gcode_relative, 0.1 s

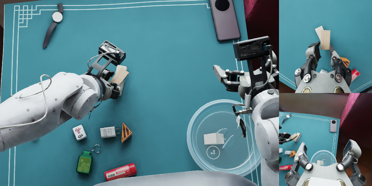R 461 -251 284, 82 10 -56, 14 -99 3, 121. L 485 62 76, 35 -34 -87, -62 -78 6, 27. Camera 185 6 1092, 25 -2 -97, -7 -100 0

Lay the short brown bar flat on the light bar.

T2 G91 G1 X1.9 Y-1.0 Z-2.3 A-0.2 B-0.3 C3.7 S0.0
